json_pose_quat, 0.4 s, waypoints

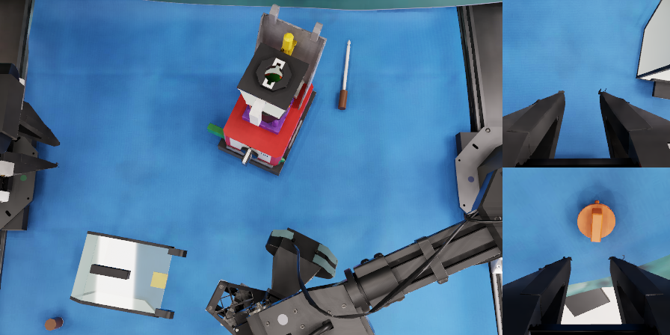R -222 -20 98, -2 1 -100, -44 -90 0, 28. L -8 262 226, 0 -50 -87, -100 -2 1, 24. Camera -153 3 790, 22 -1 -97, 1 -100 1
{"right": {"position": [-0.222, -0.020, 0.098], "rotation": [0.002, -0.974, 0.226, 0.011], "gripper": 0.028}, "left": {"position": [-0.008, 0.262, 0.226], "rotation": [0.186, 0.689, -0.676, 0.181], "gripper": 0.024}}

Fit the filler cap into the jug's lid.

{"right": {"position": [-0.224, -0.023, 0.090], "rotation": [-0.005, -0.974, 0.228, 0.008]}, "left": {"rotation": [0.186, 0.689, -0.677, 0.182], "gripper": 0.025}}
